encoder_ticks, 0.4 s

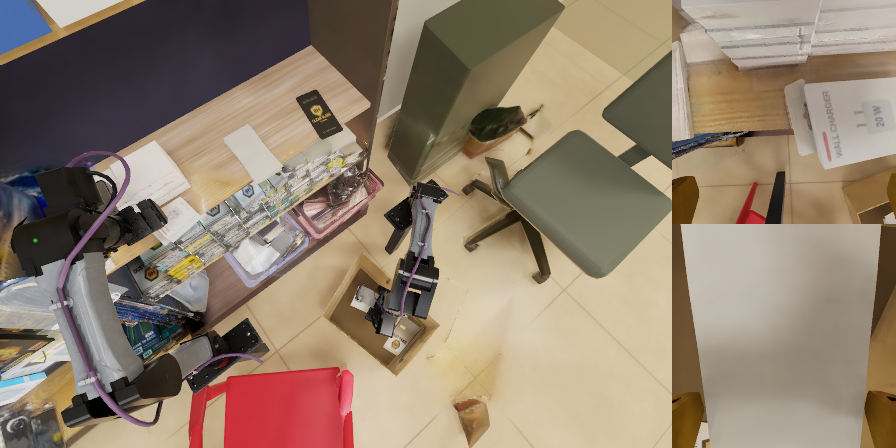R joints 127 165 70 1 12 100, -153 -102 217, 20 7 -98, 45 -89 2, 79. L joints -17 78 98 -84 -7 -13, 272 300 815, 44 0 -90, -3 -100 -2, 93. Camera -163 96 1425, 28 -22 -93, -61 -79 0
3493,3925,2846,2062,2184,3189,79,1857,2939,3164,1087,1964,1898,93

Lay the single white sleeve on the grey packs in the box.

3496,4131,3026,2092,2195,3199,73,1857,2939,3164,1087,1964,1898,93
